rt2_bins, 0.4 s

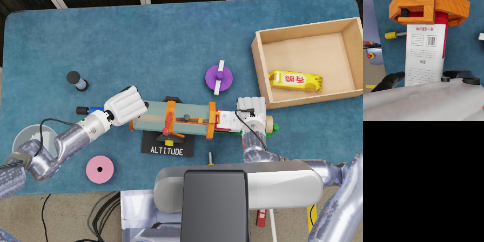R 380 -191 162, -21 21 -95, 97 -6 -23, 62, tips -32 65 152, -33 138 149, -39 82 102, -49 85 83, -67 89 77. L 416 144 225, 1 0 -100, 39 -92 0, 22, tips 38 82 140, 43 120 138, 48 81 97, 58 84 76, 74 85 68. Camera 220 1 1124, 17 0 -99, -3 -100 0

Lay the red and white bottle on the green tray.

0 128 131 126 131 128 128 157 128 128 128 128 128 128 128 128 128 128 128 128 128 128 128 128 128 128 128 128 128 232 128 128 128 128 128 128 128 128 128 128 128 128 128 128 128
